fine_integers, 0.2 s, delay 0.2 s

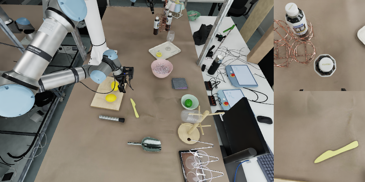R 308 -520 205, 20 -1 -98, -2 -100 0, 88. L 502 500 259, 28 0 -96, -2 -100 0, 63. Camera 442 -1123 1026, -5 58 -82, 100 7 -1
30771,-51997,20457,31183,-353,3165,8757,50159,49961,25857,-31071,246,-4501,6279

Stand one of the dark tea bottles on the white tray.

30780,-51974,20445,31189,-346,3178,8713,50209,49325,26001,-31099,272,-4631,6207
